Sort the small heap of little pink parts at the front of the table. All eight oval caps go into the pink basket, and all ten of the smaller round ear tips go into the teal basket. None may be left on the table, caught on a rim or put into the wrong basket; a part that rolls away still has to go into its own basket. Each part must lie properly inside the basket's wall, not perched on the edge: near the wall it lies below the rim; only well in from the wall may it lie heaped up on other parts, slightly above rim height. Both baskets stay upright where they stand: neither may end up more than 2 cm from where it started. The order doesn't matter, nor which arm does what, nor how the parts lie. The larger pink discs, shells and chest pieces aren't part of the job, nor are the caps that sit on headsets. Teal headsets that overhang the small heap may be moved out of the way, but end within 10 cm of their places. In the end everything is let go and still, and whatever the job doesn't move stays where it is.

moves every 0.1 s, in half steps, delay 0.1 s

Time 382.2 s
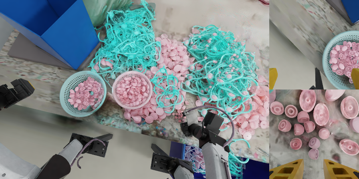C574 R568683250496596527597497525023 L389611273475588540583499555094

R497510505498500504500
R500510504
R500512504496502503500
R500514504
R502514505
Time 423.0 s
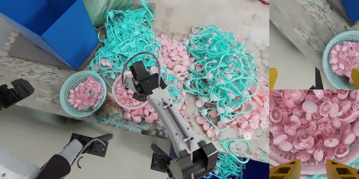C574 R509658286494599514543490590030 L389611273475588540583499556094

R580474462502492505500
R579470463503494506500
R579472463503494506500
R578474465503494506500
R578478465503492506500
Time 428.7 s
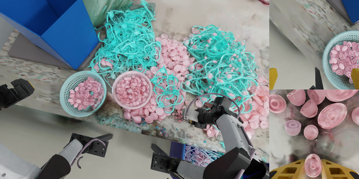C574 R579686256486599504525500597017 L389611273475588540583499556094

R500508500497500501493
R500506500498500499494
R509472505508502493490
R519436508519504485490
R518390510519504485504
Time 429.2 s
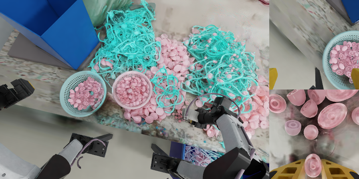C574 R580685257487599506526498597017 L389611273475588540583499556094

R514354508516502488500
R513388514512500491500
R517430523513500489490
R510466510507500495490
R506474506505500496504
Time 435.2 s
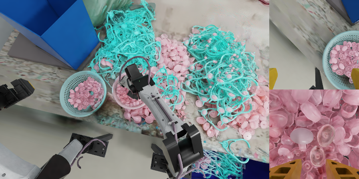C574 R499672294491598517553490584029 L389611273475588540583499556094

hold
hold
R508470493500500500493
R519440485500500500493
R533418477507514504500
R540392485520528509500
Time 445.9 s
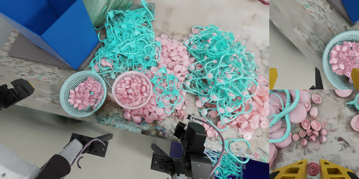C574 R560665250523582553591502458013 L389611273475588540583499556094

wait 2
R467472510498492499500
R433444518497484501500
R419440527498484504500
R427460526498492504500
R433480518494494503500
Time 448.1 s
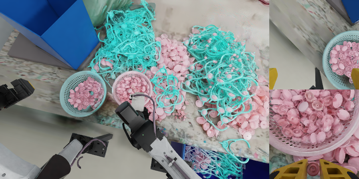C574 R495654270494586551600505503013 L389611273475588540583499556094

R414510519494482503500
R413510519492482502500
R414510519492480502500
R413514519492478502500
R416516516491478500500
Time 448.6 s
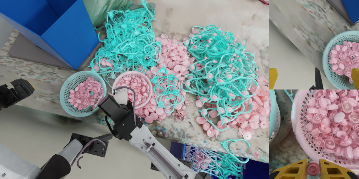C574 R478654275486586549599509512013 L389611273475588540583499556094

R414518515491478500500
R415518513489478499500
R415518513489476499500
R415520513490476497500
R415520513492476498500
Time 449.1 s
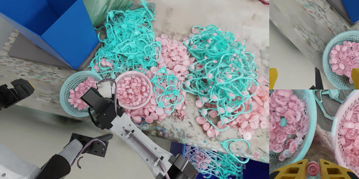C574 R460654281478587544596512524013 L389611273475588540583499556094

R415522513492476498500
R415522513489476499500
R415528513489476499500
R415534513491476500500
R417540510491476500500
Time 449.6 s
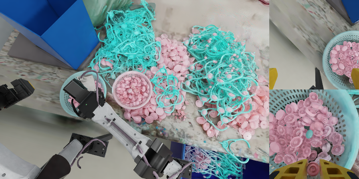C574 R442654286472587539593514535013 L389611273475588540583499556094

R444536502490482497500
R457546499490482497500
R463550501492484498500
R463556501493484496500
R471560495491486495500
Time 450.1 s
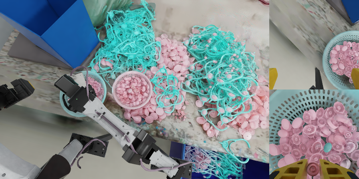C574 R430658290466587535589517543013 L389611273475588540583499556094

R476556494491486495500
R480548491493488496500
R483542493493488496500
R486538492493490496500
R489542492493490496500
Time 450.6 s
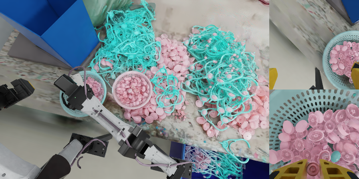C574 R426662291465588533587517547013 L389611273475588540583499556094

R491546491491490495500
R491548491491490495500
R491546491491490495500
R497540489492492493514
R499534490494494494512
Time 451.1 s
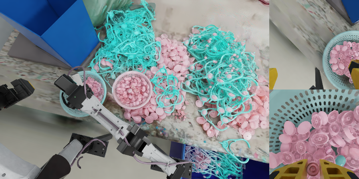C574 R424664291464588531585518549018 L389611273475588540583499556094

R500530491494494494506
R500530491494494494500
R500530491494496494500
R500530491496496495500
R501522494
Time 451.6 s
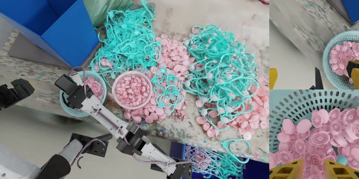C574 R424666290464589530585517550025 L389611273475588540583499556094

R501512494
R503508495
hold
hold
R500492500
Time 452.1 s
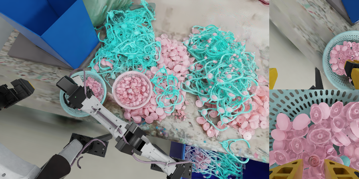C574 R425670289466590528584517551025 L389611273475588540583499556094

R499488502
R499486502
R499486502
R499486502
R499486502
R499488502
R499488502
R521448495
R540410490
R562400486501502503500
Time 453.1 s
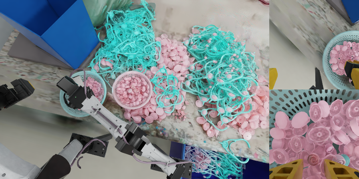C574 R426668288466590527585516551025 L389611273475588540583499556094

R572410489503504504500
R579442488500506500500
R588476493500510496500
R592498493499510493500
R596504491499510493500
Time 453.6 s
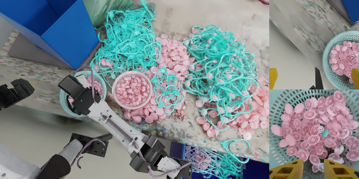C574 R439652283465589529585517550025 L389611273475588540583499556094

R598502492501512494500
R600500493502512492500
R600504493502512492500
R598508492504512493500
R600510493502512492500
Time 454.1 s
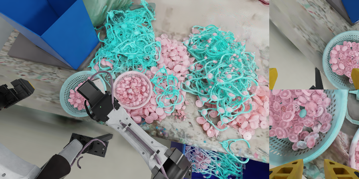C574 R458651278469590530588515545025 L389611273475588540583499556094

R601510491503512490500
R600510493503512490500
R599512490503512490500
R596512491502512492500
R599512490502512492500
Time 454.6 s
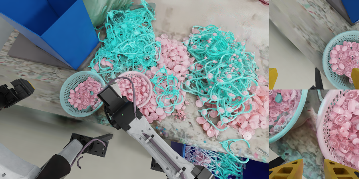C574 R475651274473591533591513540025 L389611273475588540583499556094

R599512490502510492500
R597514489503510490500
R595514488503510490500
R594516485500510491500
R596516486500510491500
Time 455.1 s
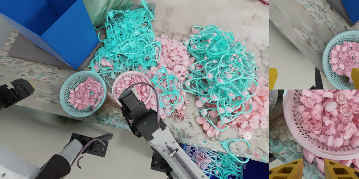C574 R493651270477591536594510534025 L389611273475588540583499556094

R597516485499510490500
R595518481499508490500
R594520478497508489500
R593520475496506491500
R593520475496506491500
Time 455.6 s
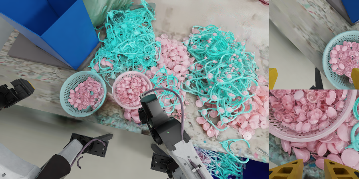C574 R512651267483590540596506527025 L389611273475588540583499556094

R589520474495506493500
R588522473495504493500
R588522473492504493500
R586522472492502493500
R583522472494502494500
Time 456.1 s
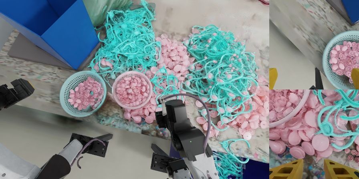C574 R531651263490590543598502519025 L389611273475588540583499556094

R582520471493500496500
R581522469493500496500
R578526470493500496500
R575530470493498496500
R574532472492498498500
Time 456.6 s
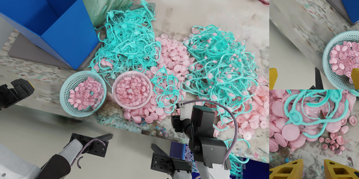C574 R552653258497590544599498511025 L389611273475588540583499556094

R569548474494498499500
R561562476494498499500
R553570479493498501500
R535580485495498502500
R520586488494498503500
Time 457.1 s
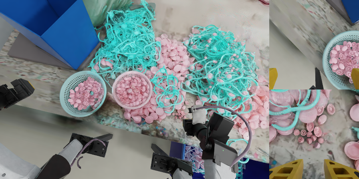C574 R566661255503589545600493507025 L389611273475588540583499556094

R507586488490500506500
R502574488490502506500
R502556488492502507500
R500550487492502507500
R500546488493502505500
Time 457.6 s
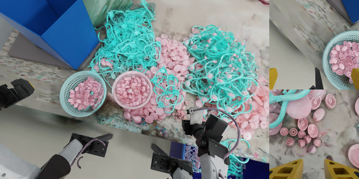C574 R568671255504589545599492507025 L389611273475588540583499556094

R497546489492502507500
R495542488492502507500
R497540489492502507500
R495540488492502507500
R495540488492502507500
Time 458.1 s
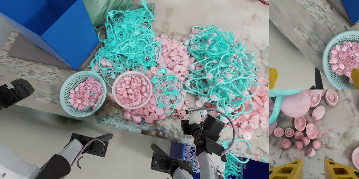C574 R568676255504589545599492507025 L389611273475588540583499556094

R496538486492502507500
R496532486492502507500
R496526486492502507500
R495522488492502507500
R495522488492502507500
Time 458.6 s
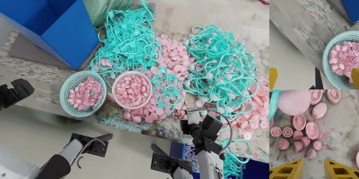C574 R568678255504589545599492507025 L389611273475588540583499556094

R495522488492502507500
R497520489492502507500
R496516491494502506500
R497510494
R497506496
hold
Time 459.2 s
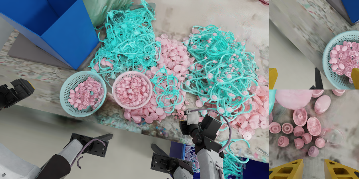C574 R567681253502591542600495507025 L389611273475588540583499556094

hold
hold
hold
R496508503498500504500
R493516505498498508500
R493516505498498508500
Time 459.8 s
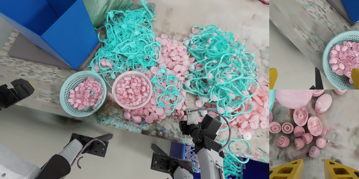C574 R567682254500591541600496507025 L389611273475588540583499556094

R495512504
R499512506498498504500
R502514505
R503514506
R506510510
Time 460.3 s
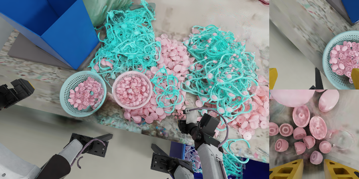C574 R567685254497592539600500508025 L389611273475588540583499556094

R504506509
R503504504
R500504500
R500504500
R500504500
R500504500
R500504500
R500504500
R500504500
R501504498
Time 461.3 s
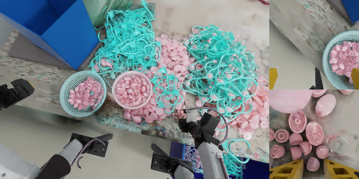C574 R567686256497591541600500508025 L389611273475588540583499556094

R499504497
R499504497
R499504497
R499504497
R499504497498500499484
R499504497498500499484
R497504496496500500493
R497504496
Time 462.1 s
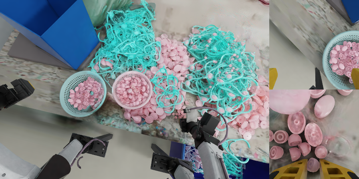C574 R568686256497591541600500508014 L389611273475588540583499556094

R500504496
R500504496
R506488497502502496504
R512472495507506495500
R506454481508506493500
R503436474512508491500
R504400484512506491500
R508372498508504493500
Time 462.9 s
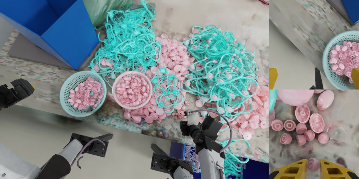C574 R566680251498591540600500506014 L389611273475588540583499556094

R519392519512504491500
R526422532518504487500
R516462516512502491500
R513472509508502493500
R513472509508502493500
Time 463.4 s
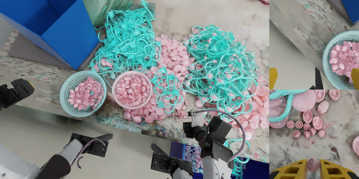C574 R566669251498591541600499505014 L389611273475588540583499556094

R513472509508504493500
R510474510508502493500
R508482507507502495500
R505492503
R502498501
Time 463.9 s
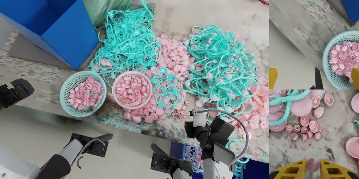C574 R567666252501589545600496505014 L389611273475588540583499556094

hold
hold
R466470511499494502500
R432442520499488502500
R417440528502486501500
R418456529504492502500
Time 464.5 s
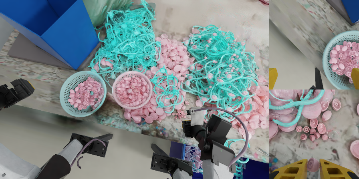C574 R559658255498589545599496513014 L389611273475588540583499556094

R423476520498496504500
R422488517495498504500
R423494520495498504500
R422504519494498503500
R422506522495498502500
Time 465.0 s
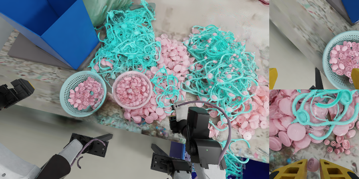C574 R541655259492589544598498522014 L389611273475588540583499556094

R420504525497498501500
R422502526499498502500
R420502525499498502500
R420504525497496501500
R420504525497496501500
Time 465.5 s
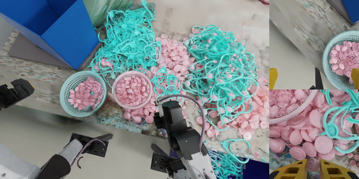C574 R524655264487590542596500529014 L389611273475588540583499556094

R419506524497494501500
R416504525499494502500
R416504525500494500500
R416506525500492500500
R417506523498492499500
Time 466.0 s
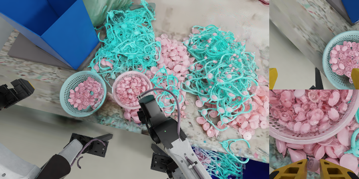C574 R506654269483590541593501536014 L389611273475588540583499556094

R417508523498492499500
R414508524500490500500
R412508523500490500500
R413508521498490499500
R413508521498490499500
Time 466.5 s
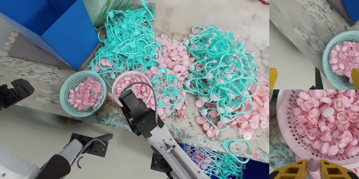C574 R488654274478589539590503543014 L389611273475588540583499556094

R413510521498490499500
R414514519498488499500
R414516517496488498500
R413516514496488498500
R411516513496486498500
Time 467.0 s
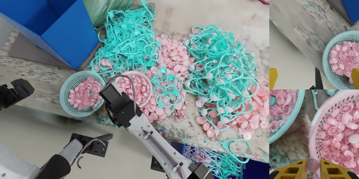C574 R471653280474589538586504550014 L389611273475588540583499556094

R412518511496486498500
R411520513495486497500
R410522510494486499500
R408528509494484499500
R408534507494482499500
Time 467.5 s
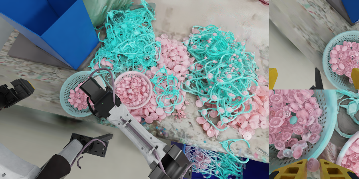C574 R455653285471588537583504555014 L389611273475588540583499556094

R410538506494482499500
R437536498495486497500
R451544494495486497500
R458548493496486498500
R460554494496486498500
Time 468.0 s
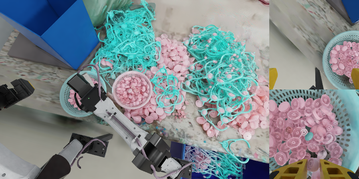C574 R442656289467588534580506560014 L389611273475588540583499556094

R462556491496486495500
R465550490496486495500
R467542489496488498500
R470538488496488498500
R472536489496490498500
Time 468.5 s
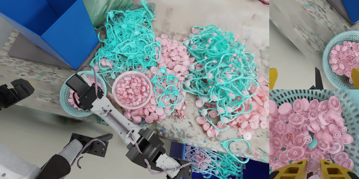C574 R438661290467588533578506562014 L389611273475588540583499556094

R474536488496490498500
R477538488496488498500
R477540488496486498500
R480538487497488496514
R483534486496490495512
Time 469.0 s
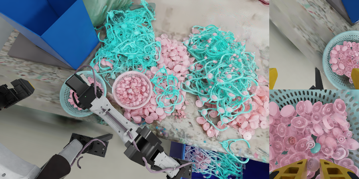C574 R436663291466588532577507564016 L389611273475588540583499556094

R484530487497492496507
R485528485497492496500
R486528483496492495500
R486528483496492495500
R490526485497492496500
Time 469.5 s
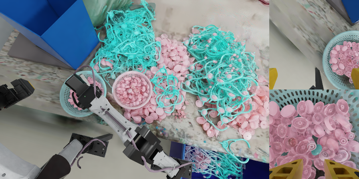C574 R435665291465588532576506565025 L389611273475588540583499556094

R494518490496494498500
R500508496
R503508499
R504508500
R504506500
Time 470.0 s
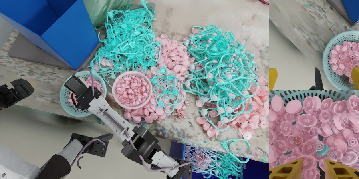C574 R433666289465589529573507568025 L389611273475588540583499556094

R504506500
R504506500
R504506500
R504506500
R504504502
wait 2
R522464494
R542424489
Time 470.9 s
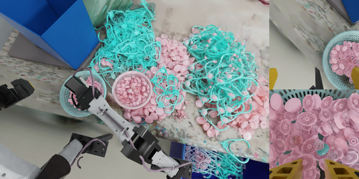C574 R434668288466589529573507568025 L389611273475588540583499556094

R565410481502506501500
R572386489510512507500
R577380492512516511500
R580404491510518510500
R585432489508522507500
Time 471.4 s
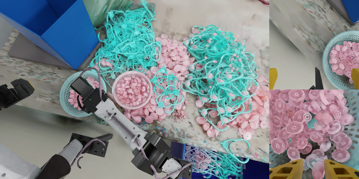C574 R446660283469591527575506565025 L389611273475588540583499556094

R591450488507524504500
R593456489508526502500
R593456489510526503500
R593456489511526504500
R593458489510526503500
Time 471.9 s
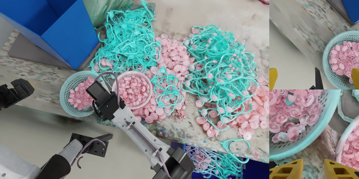C574 R465657278474592530583506555025 L389611273475588540583499556094

R595462488510526503500
R593464492510526503500
R594466490510524503500
R593466489510524503500
R592468486510524503500
